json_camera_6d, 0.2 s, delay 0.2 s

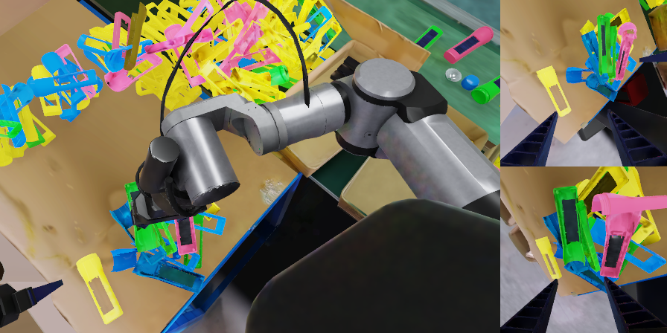R -175 109 661, -41 39 82, 87 -11 49, 66. L -355 208 568, 32 -8 94, 89 -33 -33, 68. Camera 878, 0 -35 -94
{"right": {"position": [-0.175, 0.109, 0.661], "rotation": [-0.278, -0.916, 0.291, 0.867, -0.109, 0.487], "gripper": 0.066}, "left": {"position": [-0.355, 0.208, 0.568], "rotation": [-0.340, -0.940, 0.030, 0.885, -0.331, -0.327], "gripper": 0.068}}

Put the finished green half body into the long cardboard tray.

{"right": {"position": [-0.202, 0.138, 0.673], "rotation": [-0.103, -0.919, 0.381, 0.920, 0.058, 0.388], "gripper": 0.066}, "left": {"position": [-0.351, 0.209, 0.520], "rotation": [-0.298, -0.951, -0.083, 0.872, -0.236, -0.429], "gripper": 0.069}}
